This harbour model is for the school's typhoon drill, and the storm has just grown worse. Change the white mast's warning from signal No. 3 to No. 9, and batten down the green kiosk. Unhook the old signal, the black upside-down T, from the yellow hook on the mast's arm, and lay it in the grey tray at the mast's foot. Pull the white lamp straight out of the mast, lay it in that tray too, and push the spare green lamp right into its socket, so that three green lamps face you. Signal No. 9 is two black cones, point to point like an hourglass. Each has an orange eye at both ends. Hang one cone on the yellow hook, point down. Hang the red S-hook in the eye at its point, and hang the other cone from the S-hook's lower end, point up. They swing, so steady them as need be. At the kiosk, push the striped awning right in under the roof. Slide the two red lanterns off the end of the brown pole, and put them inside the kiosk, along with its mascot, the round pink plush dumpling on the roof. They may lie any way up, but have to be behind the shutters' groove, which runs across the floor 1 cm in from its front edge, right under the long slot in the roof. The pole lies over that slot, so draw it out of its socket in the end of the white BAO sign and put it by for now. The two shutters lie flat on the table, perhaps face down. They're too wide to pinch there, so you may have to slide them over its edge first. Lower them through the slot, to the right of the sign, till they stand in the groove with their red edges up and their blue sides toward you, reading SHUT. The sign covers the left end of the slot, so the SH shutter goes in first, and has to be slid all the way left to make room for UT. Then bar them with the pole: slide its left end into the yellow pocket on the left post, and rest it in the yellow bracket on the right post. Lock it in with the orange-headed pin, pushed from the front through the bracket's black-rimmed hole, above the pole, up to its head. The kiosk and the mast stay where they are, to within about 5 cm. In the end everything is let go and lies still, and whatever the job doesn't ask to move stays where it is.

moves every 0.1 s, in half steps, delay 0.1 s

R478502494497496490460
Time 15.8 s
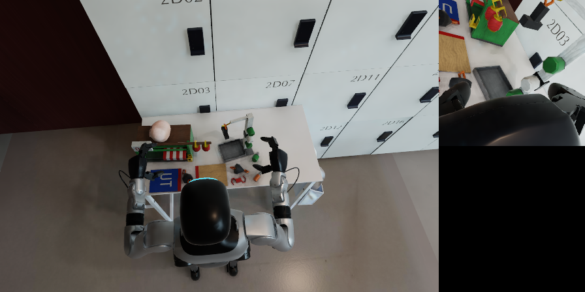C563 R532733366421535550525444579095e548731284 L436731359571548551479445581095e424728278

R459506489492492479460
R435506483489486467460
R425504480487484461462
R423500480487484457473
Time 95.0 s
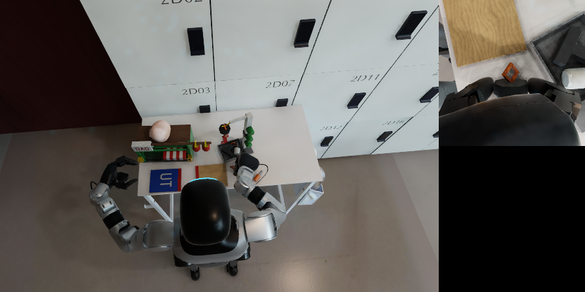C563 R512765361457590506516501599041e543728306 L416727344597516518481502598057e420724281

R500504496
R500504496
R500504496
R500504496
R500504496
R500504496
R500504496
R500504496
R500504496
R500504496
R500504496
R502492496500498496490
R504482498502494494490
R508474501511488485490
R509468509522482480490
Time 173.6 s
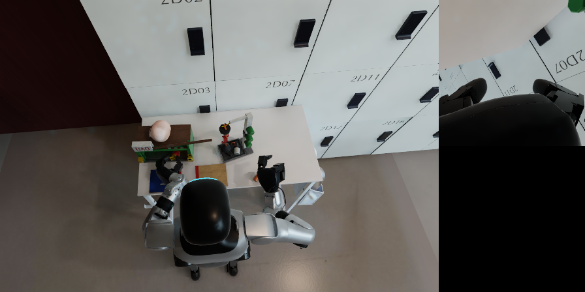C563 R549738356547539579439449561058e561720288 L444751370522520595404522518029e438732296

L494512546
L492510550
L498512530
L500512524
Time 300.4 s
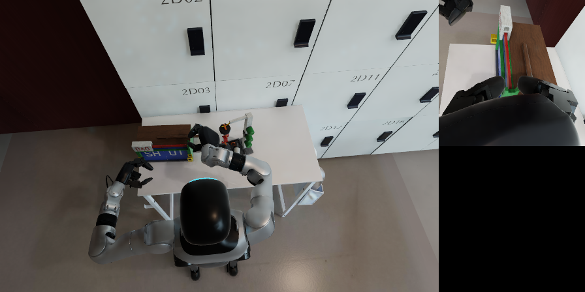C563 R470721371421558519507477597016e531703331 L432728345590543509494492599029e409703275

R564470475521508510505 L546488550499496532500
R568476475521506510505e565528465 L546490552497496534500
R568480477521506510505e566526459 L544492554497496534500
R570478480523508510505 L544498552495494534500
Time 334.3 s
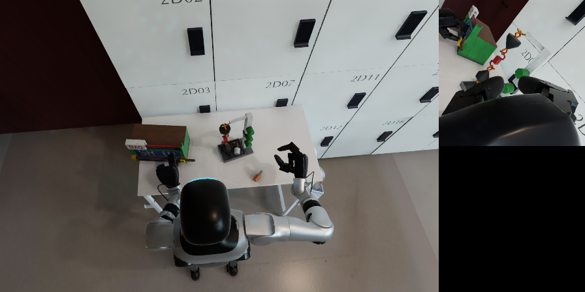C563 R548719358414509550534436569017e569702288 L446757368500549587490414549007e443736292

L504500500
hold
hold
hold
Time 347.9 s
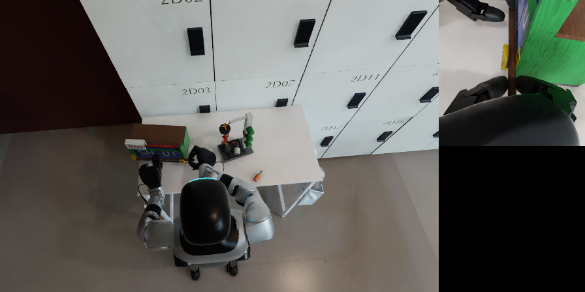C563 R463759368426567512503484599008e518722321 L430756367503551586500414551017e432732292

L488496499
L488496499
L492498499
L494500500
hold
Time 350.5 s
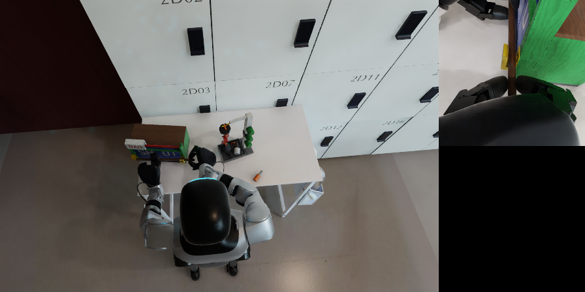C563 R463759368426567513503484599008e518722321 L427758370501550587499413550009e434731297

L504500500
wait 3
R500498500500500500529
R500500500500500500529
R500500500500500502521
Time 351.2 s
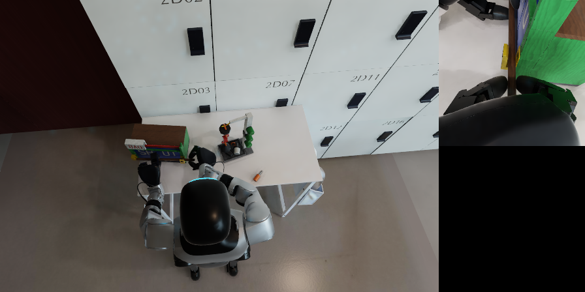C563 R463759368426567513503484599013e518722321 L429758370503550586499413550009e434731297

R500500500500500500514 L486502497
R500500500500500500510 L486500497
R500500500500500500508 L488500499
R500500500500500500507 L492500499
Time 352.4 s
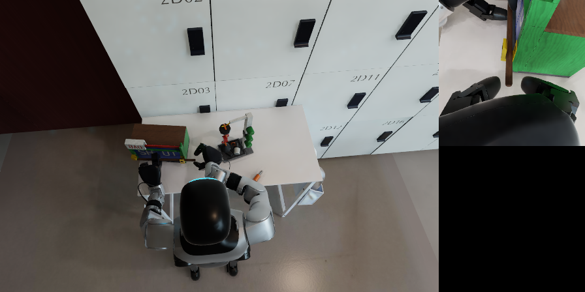C563 R470753368427567513502484599026e526722321 L428758370502550586499414550009e434731297

R498496496500500502505
R500500500500502500505
R502500500498502500505
R502500500498502500505
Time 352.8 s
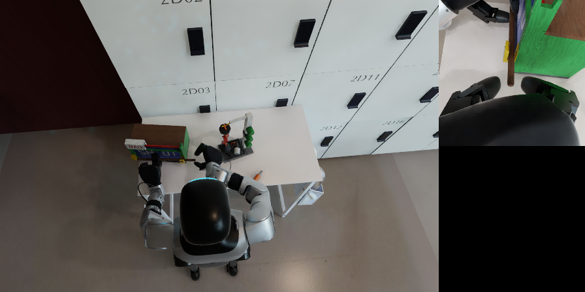C563 R470752367426567512502484599026e527722321 L428758370502550586499414550009e434731297

R500500500500500502505
R500500500500500500505
R500498500500500500505
R500500500500500500505
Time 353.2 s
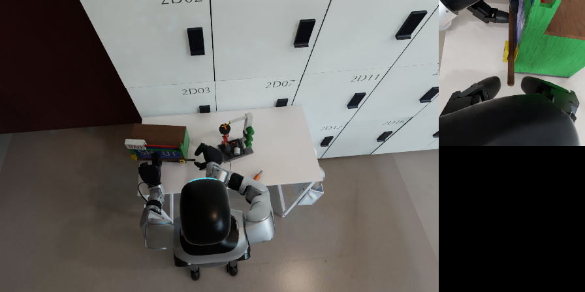C563 R470752367426566512503485599026e527722321 L428758370502550586499414550009e434731298

R498498500500500500505
R500498502500500500505
R500500502500500500505 L498498502500502502496
R500500500500500500505 L498496502500504502496
R500500500500500500505 L500494504500506504496
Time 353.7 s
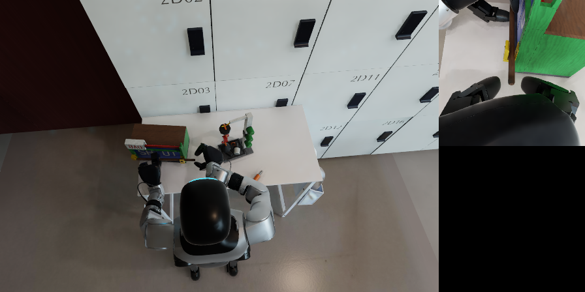C563 R470752367426566512503485599026e527722321 L427758370502550586500414550009e434730298

R500498500500500500505 L502494504500508504496
R500498500500500500505 L504496502500506502496
R498498500500500500505 L506500500
R498498500500500500505 L506502500
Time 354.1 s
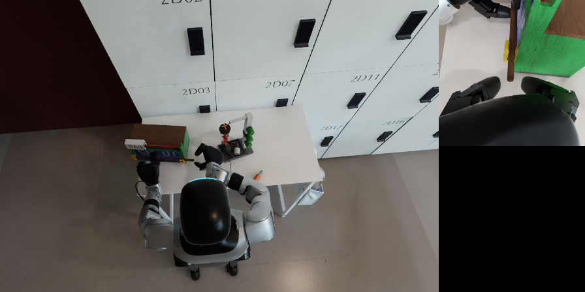C563 R470752367426566512503485599026e527722321 L427757370503551586503414550009e433730298

R500500500500500500505 L506502500
R500500500500500500505 L506502500
R500500500502500500505 L504500500
R500500500502500500505
R500500500500500500505
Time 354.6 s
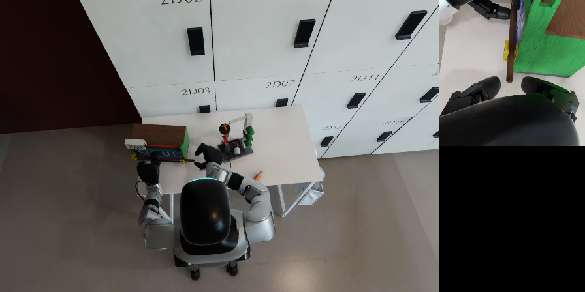C563 R470752367426566513503485599026e527722321 L427757370503551586503414551009e433730298

R500502500500500500505
R500502500500500500505
R500502500500500500505 L502498498
R502502500500500500505 L502498498
R502502500500500500505
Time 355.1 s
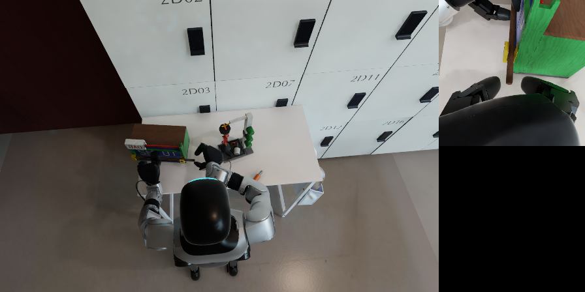C563 R470752367426566513503485599026e527722321 L428756371504550586503413550009e433730298

R500502500500500500505 L496502498
R500502500500500500505 L494502498
R502502500500500500505 L492500497
R500500498500500500505 L492500499
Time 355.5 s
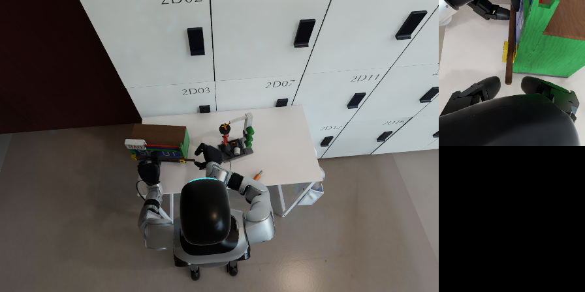C563 R470752367426566513503484599026e527722321 L428757371504550586503414550009e433730298

R500500498500500500505 L490500499
R500500500500500500505 L490500499
R500500500500500500505 L490498501
R500500500500500500505 L492496503
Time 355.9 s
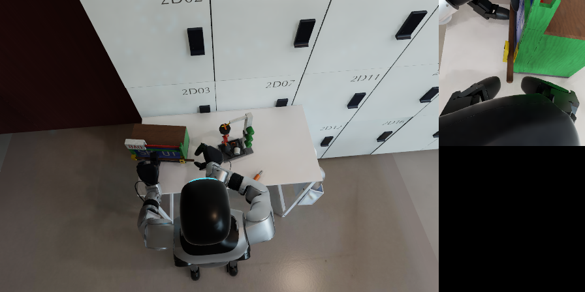C563 R470752367426566513503484599026e527722321 L427757370504551586503414551009e433730298

R500500500500500500505 L494496502
R500500500500500500505 L496494502
R500500500500500500505 L496494502
R500500500500500500505 L496496502
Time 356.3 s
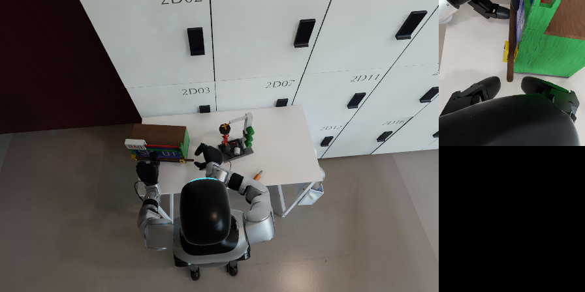C563 R470752367426566513503484599026e527722321 L426757370504551586504414551009e433730298

R500500500500500500505 L496498502
R500500500500500500505
R500500500500500500505
R500500500500500500505
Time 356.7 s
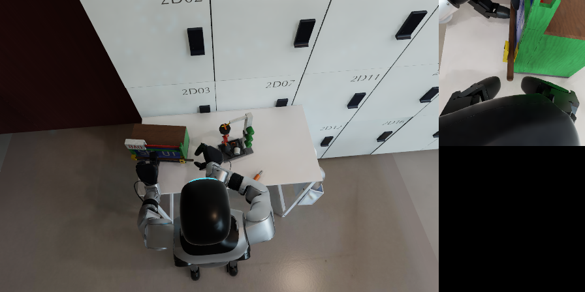C563 R470752367426566513503484599026e527722321 L426757370504551586504414551009e432729298

R500500500500500500505
R500500500500500500505 L496498502
R500500500500500500505 L494500502
R500500500500500500505 L492500501
R500500500500500500505 L490500501
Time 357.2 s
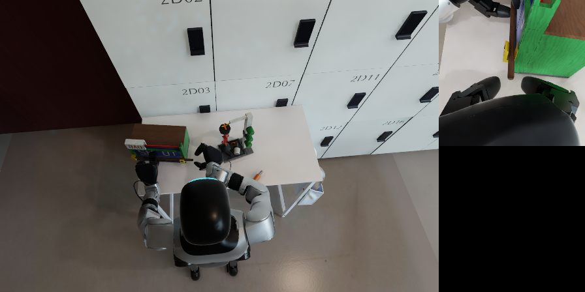C563 R470752367426566513503484599026e527722321 L426757371504551586504414551009e432729299

R500500500500500500505 L488502501
R500500500500500500505 L486502501
R500500500500500500505 L492502499
R500500500500500500505
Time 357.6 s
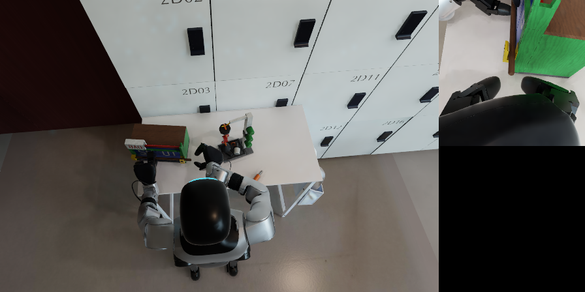C563 R470752367426566513503484599026e527722321 L424757371504551586504414550009e433728301

R500500500500500500505
R500500500500500500505
R500500500500500500505 L500500498500500500517
R500500500500500500505 L500500498500500500517
R500500500500500500505 L500500500500500500513
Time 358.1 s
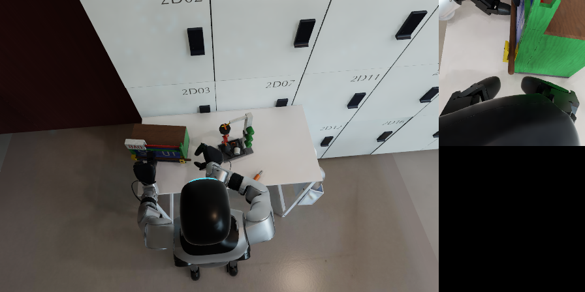C563 R470752367426566513503484599026e527722321 L424757371504550586504414550012e432728301

R500500500500500500505 L500502500498500500508
R500500500500500500505 L500504498498500500506
R500500500500500500505 L502502500500500500505
R500500500500500500505 L500502500500500500505
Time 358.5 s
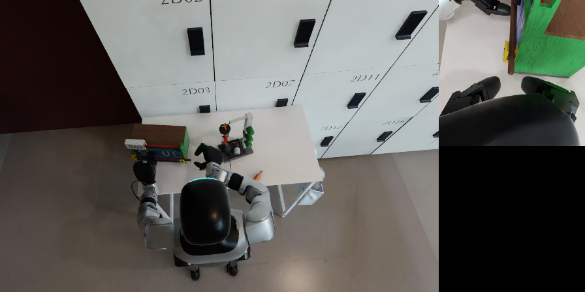C563 R470752367426566513503484599026e527722321 L423757371504551586504414550015e432728300

R500500500500500500505 L500502500500500500505
R500500500500500500505 L505492492500502500505
R500500500500500500505 L503488484500502500505
R500500500500500500505 L504480476502500500505
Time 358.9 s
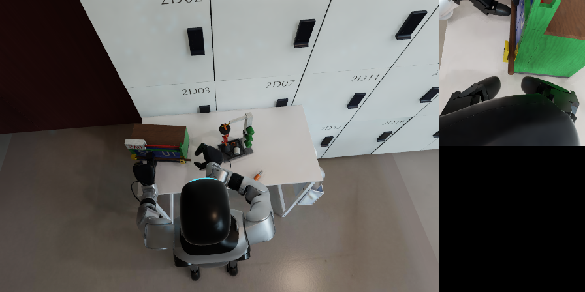C563 R470752367426566513503484599026e528722321 L423757369504552586504414551016e431729297

R500500500500500500505 L500476476
R527488492505494490509 L495464459502504500500
R553476486508488481509 L492456445500508498500
R541480485505490484508 L497464464502506498500
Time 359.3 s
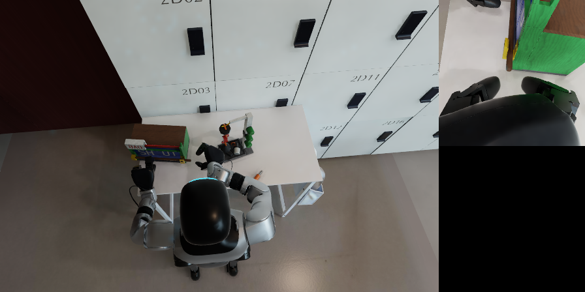C563 R473751367428568513501482598027e530721321 L423754362505553585505415552016e427729288

R536480475505488486506 L496462472500514496500
R548476474509486483506 L487466463494522498500
R558476473510484479505 L484466453492526497500
R555480466510482479505 L487466459494526496500
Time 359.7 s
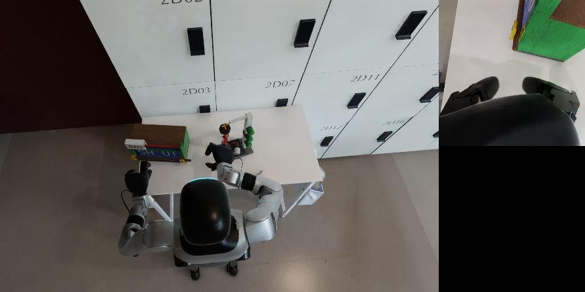C563 R485747363437577512490476597029e542716321 L421748354516556582511417555016e420723278

R559480467512482479505 L483468462494524496500
R556480473514486481505 L483472468494520498500
R555484470514484479505 L482474470496518498500
R561488467514482475505 L480476470496518498500
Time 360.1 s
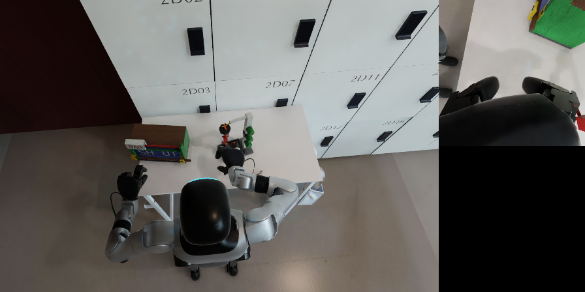C563 R496744358447584513478472593029e552710318 L419744347528559576518419556016e414716275

R548492474510484479505 L480482476498512498500
R542492475512482479505 L480482478496510498500
R548494474514480473505 L480482476496510500500
R556498475517480465505 L478480478498510500500
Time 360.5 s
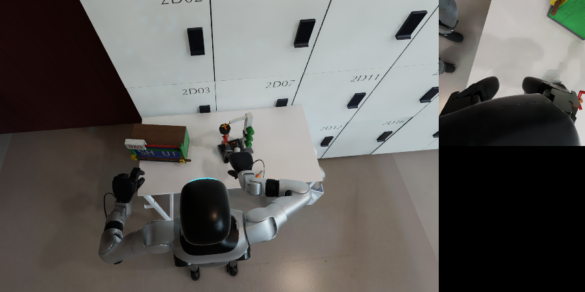C563 R507743353460590514464470588029e559702315 L418741343536561571523421556016e412712274

R548500474515478465505 L480484480498508500500
R546508480515480463505 L481486482498506500500
R546514482513480463505 L483486485498506500500
R543522485513480461505 L483488487
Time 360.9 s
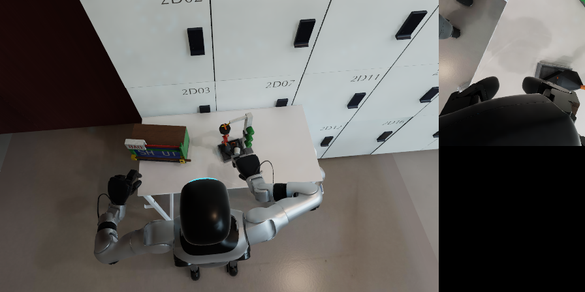C563 R514743350476595518448471581029e563696311 L416739340541562567526421556016e411709274

R545528488511482459505 L483490489500502502500
R547536490511484459505 L485492493
R553540494512486457505 L486494495
R550542498511488459505 L488496499
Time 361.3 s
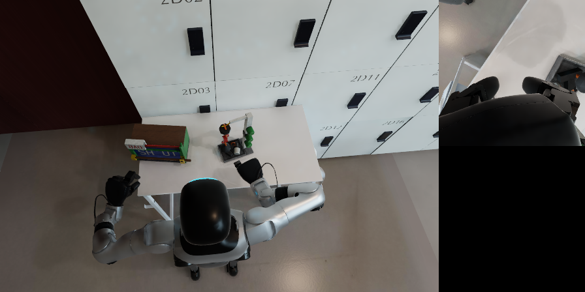C563 R522749347498597523432482571029e563694311 L416738339543561566526421556016e410708274

R542540501511490463505 L488496499
R536536503509492469505 L488496499
R532530507506494474505 L490496499
R528524506506496478505e498514498 L492496499
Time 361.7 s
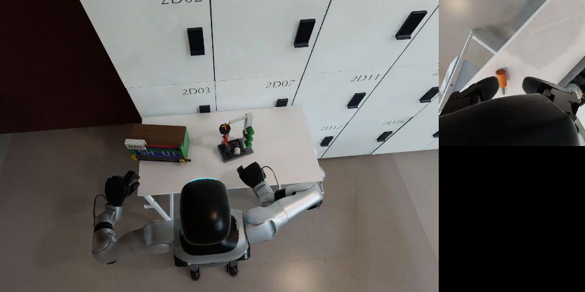C563 R527755347513595528424491565029e562696312 L415738339543562566527421556016e410707274

R524520506505498482505e500514496 L494498500
R519514508505498484505 L496500500
R515510509505498486505
R518514505503500486505
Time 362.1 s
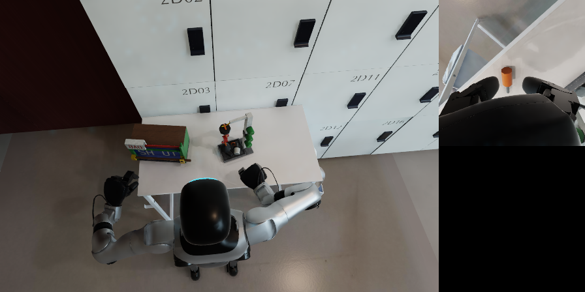C563 R529758348520593531422497563029e562698313 L414738339542562567527422556016e410707274

R518516503503500486505
R518512503503500490505
R516508501503500492505
R512504501500502496505
